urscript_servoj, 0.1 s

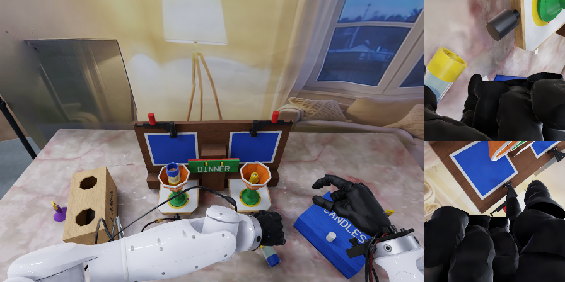R joints -120 -72 111 -116 -24 -26 6, 387 -241 273, 30 95 -7, -95 30 -9, 9, tips -8 -140 175, -8 -162 177, -18 -134 104, -4 -136 98, 14 -135 95. L joints 52 -77 -11 -82 99 -19 -12, 379 -152 42, 0 0 -100, 42 -91 0, 54, tips -7 117 200, -2 188 189, 1 131 108, 14 131 99, 30 132 94. Camera 84 -9 723, 71 2 -70, 3 -100 0
servoj([-2.0878, -1.2531, 1.9300, -2.0225, -0.4132, -0.4560, 0.1127]) # right
rq_move(231) # right
set_thumb([-0.008, -0.140, 0.175]) # right
set_index([-0.008, -0.162, 0.177]) # right
set_middle([-0.018, -0.134, 0.104]) # right
set_ring([-0.004, -0.136, 0.098]) # right
set_little([0.014, -0.135, 0.095]) # right
servoj([0.8998, -1.3450, -0.1865, -1.4234, 1.7247, -0.3354, -0.2161]) # left
rq_move(108) # left
set_thumb([-0.007, 0.117, 0.200]) # left
set_index([-0.002, 0.188, 0.189]) # left
set_middle([0.001, 0.131, 0.108]) # left
set_ring([0.014, 0.131, 0.099]) # left
set_little([0.030, 0.132, 0.094]) # left

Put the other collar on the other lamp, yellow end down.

rq_move(226) # right
set_thumb([-0.008, -0.139, 0.175]) # right
set_index([-0.008, -0.161, 0.177]) # right
servoj([0.9122, -1.3627, -0.1703, -1.3731, 1.7476, -0.3066, -0.1823]) # left
rq_move(103) # left
set_index([-0.001, 0.188, 0.189]) # left
